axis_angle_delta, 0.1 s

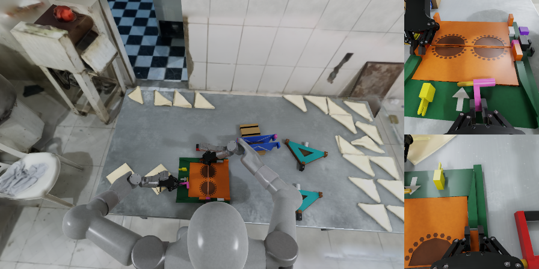R 503 41 27, 2 72 -69, 100 -3 0, 12. L 362 169 25, 9 -88 -46, -99 -11 2, 9. Camera 14 45 1227, 49 -1 -87, -1 -100 0

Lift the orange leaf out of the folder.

right position: 0.0 0.0 0.0; gripper: 0.0
left position: -0.1 0.2 -0.2; rotation: 0.26 0.88 0.41 0.2; gripper: 2.1
